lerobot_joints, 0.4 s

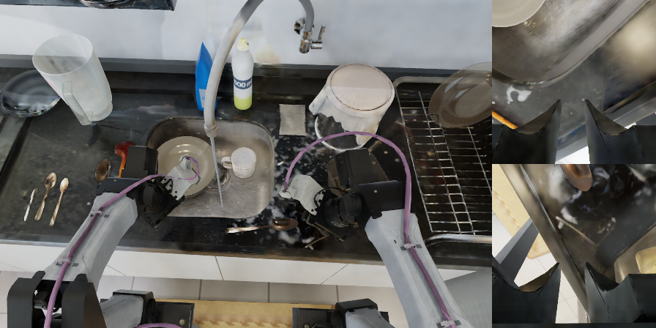R joints 10 68 56 -65 -16 -56, 203 -176 128, 17 32 -93, 92 -39 3, 25. L joints -1 75 45 -42 8 44, 245 224 60, 31 -15 -94, -70 -70 -12, 24. Camera -32 0 849, 48 1 -88, 4 -100 1
{"right_j1.pos": 9.5, "right_j2.pos": 67.8, "right_j3.pos": 55.9, "right_j4.pos": -64.8, "right_j5.pos": -16.4, "right_j6.pos": -55.7, "right_grip.pos": 28, "left_j1.pos": -1.3, "left_j2.pos": 74.9, "left_j3.pos": 44.6, "left_j4.pos": -41.6, "left_j5.pos": 8.2, "left_j6.pos": 43.5, "left_grip.pos": 28}

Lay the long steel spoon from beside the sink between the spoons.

{"right_j1.pos": -3.1, "right_j2.pos": 64.9, "right_j3.pos": 61.6, "right_j4.pos": -71.7, "right_j5.pos": -18.8, "right_j6.pos": -58.1, "right_grip.pos": 29, "left_j1.pos": -19.0, "left_j2.pos": 73.0, "left_j3.pos": 42.1, "left_j4.pos": -39.0, "left_j5.pos": 3.9, "left_j6.pos": 33.9, "left_grip.pos": 28}
